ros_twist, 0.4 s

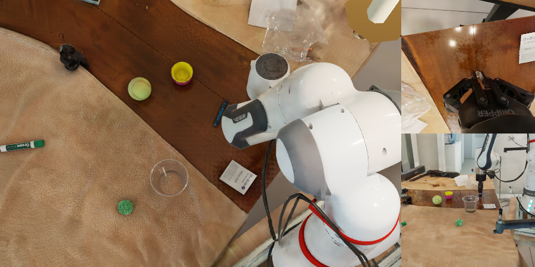R 352 -125 22, -3 0 -100, -14 99 1, 18. Camera 88 259 1393, 23 -16 -96, -59 -80 0

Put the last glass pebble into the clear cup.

twist: {linear: {x: -0.007, y: 0.203, z: 0.150}, angular: {x: 0.00, y: 0.00, z: -0.40}}
gripper: {position: 0.000}
